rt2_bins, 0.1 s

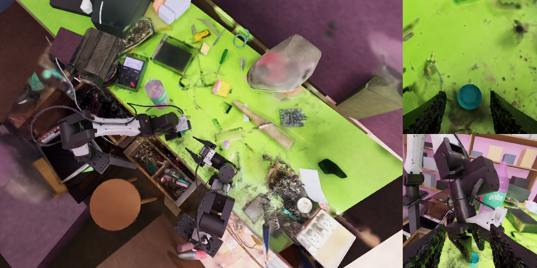R 295 -69 470, -3 100 3, 98 2 17, 52. L 338 25 325, 40 -38 -83, -68 -74 1, 52. Camera 198 -189 1506, 15 11 -98, 58 -82 0

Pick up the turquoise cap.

0 128 128 128 128 128 128 115 129 127 125 128 128 128 114
